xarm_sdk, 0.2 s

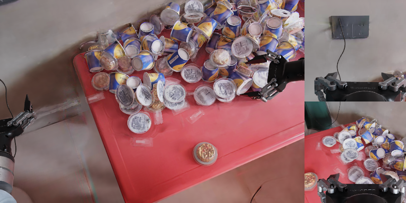R 429 -383 188, 48 52 -70, 82 -55 16, 96. L 549 224 243, 96 -11 -24, -12 -99 -3, 104. Camera 102 -2 887, 44 -15 -89, -33 -94 0
right.set_servo_cartesian([428.9, -383.3, 188.3, 167.6, -44.0, 65.1])
right.set_gripper_position(785)
left.set_servo_cartesian([548.9, 224.0, 242.7, -173.6, -76.2, -13.3])
left.set_gripper_position(850)

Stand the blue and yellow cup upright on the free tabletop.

right.set_servo_cartesian([478.6, -357.9, 170.7, 167.7, -32.5, 74.0])
right.set_gripper_position(573)
